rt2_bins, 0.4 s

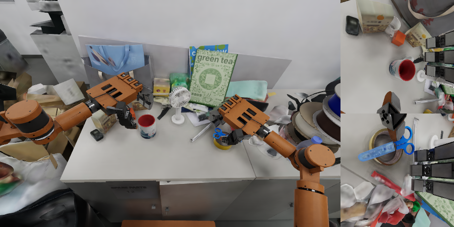R 546 -242 68, 5 -2 -100, -98 19 -5, 48, tips -132 -51 133, -154 -111 130, -122 -133 130, -101 -159 117. L 533 146 171, -11 3 -99, 99 11 -10, 92, tips -133 47 138, -184 152 124, -160 181 123, -132 205 111. Base. Head 0 46. Camera 85 1 664, 69 0 -72, 1 -100 1

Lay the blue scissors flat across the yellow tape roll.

0 129 130 120 128 128 129 151 128 128 128 128 128 128 128 128 128 128 128 128 128 128 128 128 128 128 61 128 128 128 128 128 128 128 128 128 128 128 128 128 128 128 128 128
